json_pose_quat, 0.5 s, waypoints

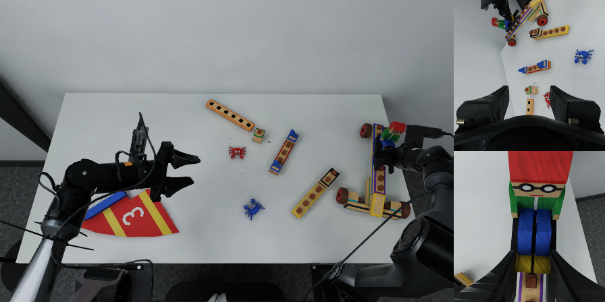R 346 -474 122, 49 -8 -87, -16 -99 0, 32. L 230 92 282, 29 -81 -52, -58 28 -77, 53. Camera -4 14 884, 42 -1 -91, 1 -100 1
{"right": {"position": [0.346, -0.474, 0.122], "rotation": [0.021, 0.963, -0.077, 0.257], "gripper": 0.032}, "left": {"position": [0.230, 0.092, 0.282], "rotation": [0.029, 0.343, -0.800, 0.491], "gripper": 0.053}}

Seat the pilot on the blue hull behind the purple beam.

{"right": {"position": [0.346, -0.475, 0.122], "rotation": [0.025, 0.960, -0.081, 0.267], "gripper": 0.015}, "left": {"rotation": [0.029, 0.343, -0.801, 0.490], "gripper": 0.052}}
